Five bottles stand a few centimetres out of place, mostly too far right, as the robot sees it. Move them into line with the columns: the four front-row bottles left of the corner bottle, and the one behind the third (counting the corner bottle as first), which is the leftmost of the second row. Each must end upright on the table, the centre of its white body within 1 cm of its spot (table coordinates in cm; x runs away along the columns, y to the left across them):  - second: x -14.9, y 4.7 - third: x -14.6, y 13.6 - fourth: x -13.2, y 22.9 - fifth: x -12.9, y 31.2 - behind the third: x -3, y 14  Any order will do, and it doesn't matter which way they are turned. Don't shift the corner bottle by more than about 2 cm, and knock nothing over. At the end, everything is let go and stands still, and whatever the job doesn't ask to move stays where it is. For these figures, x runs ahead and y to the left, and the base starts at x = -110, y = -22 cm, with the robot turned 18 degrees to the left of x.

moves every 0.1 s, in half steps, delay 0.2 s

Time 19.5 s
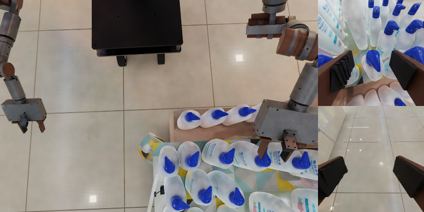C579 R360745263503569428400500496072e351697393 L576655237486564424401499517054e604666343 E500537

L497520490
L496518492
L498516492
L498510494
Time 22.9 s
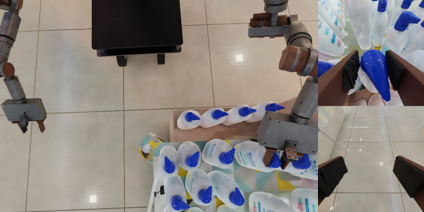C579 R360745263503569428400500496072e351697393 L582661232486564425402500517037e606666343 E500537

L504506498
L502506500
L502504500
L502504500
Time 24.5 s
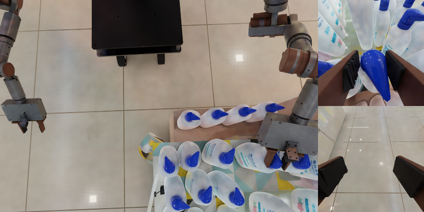C579 R360745263503569428400500496072e351697393 L583663231486563424402500518037e607667345 E500537

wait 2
L500502500502500500514
L500500500502500500513
L500498500500500500505
hold
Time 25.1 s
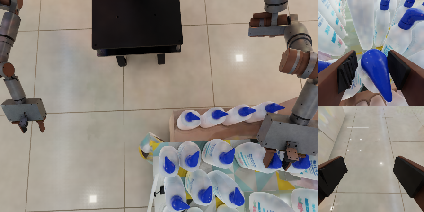C579 R360745263503569428400500496072e351697393 L583664231487564424401500517050e607666345 E500537

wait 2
L500480504
L502460506
L498440508498504500506
L495430510500504500506
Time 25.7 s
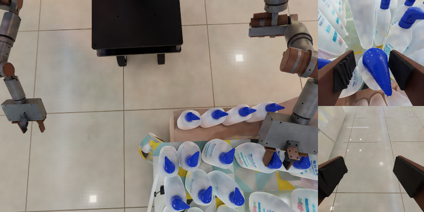C579 R360745263503569428400500496072e351697393 L583661232487564425401500517050e607665343 E500537

L488456507
L478482507
L473494509500502500500
L474494507
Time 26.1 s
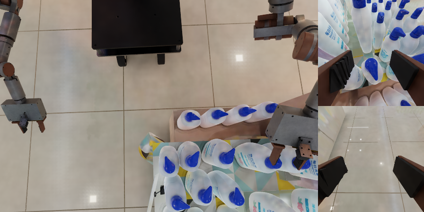C579 R360745263503569428400500496072e351697393 L581651234486564425402500519055e607660339 E500537

L474494507
L472496506
L480496505500502500500
L482498505
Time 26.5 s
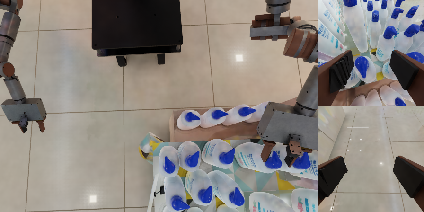C579 R360745263503569428400500496072e351697393 L575650236485565425402500519055e604661339 E500537

L476500507
L472502506
L472502506500502500500
L474502507
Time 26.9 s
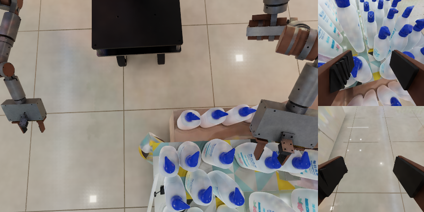C579 R360745263503569428400500496072e351697393 L570650237485564425402500520055e602661338 E500537

L474502507
L478502505
L478502505500502500500
L478502507
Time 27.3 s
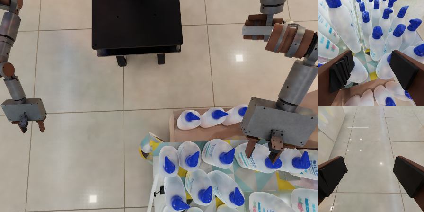C579 R360745263503569428400500496072e351697393 L566650238484564425402500521055e599662338 E500537

L478502505
L480502505
L482502505500502500500
L484502503
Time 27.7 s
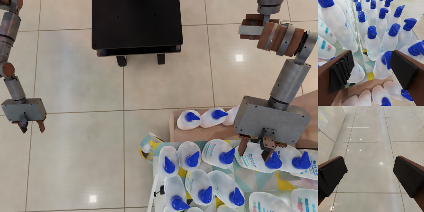C579 R360745263503569428400500496072e351697393 L561650239484564425402500522055e596663337 E500537

L486502503
L486502503e482506501
L488502503
L488502503
